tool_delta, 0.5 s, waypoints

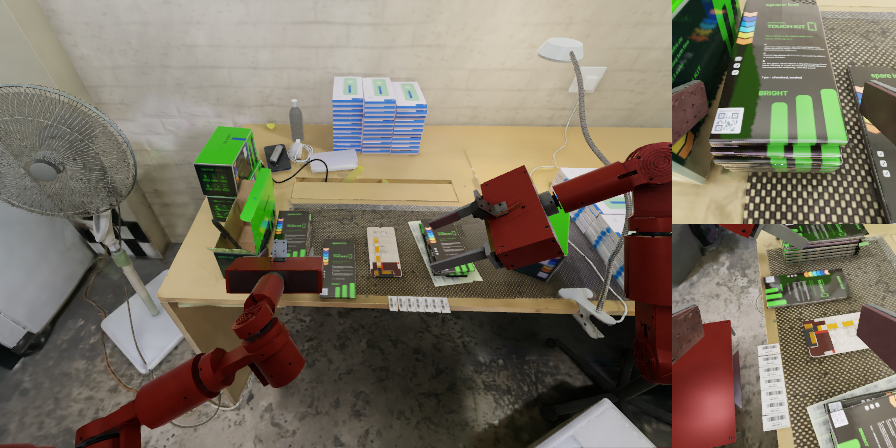R 179 429 378, -75 64 13, 17 0 98, 94. L -108 544 452, 0 56 83, 100 0 0, 93. Base. Head 0 45. Camera 609, -1 71 71, 100 1 0

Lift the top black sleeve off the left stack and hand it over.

R500500500500500500500 L499498501501500500501 B500500500
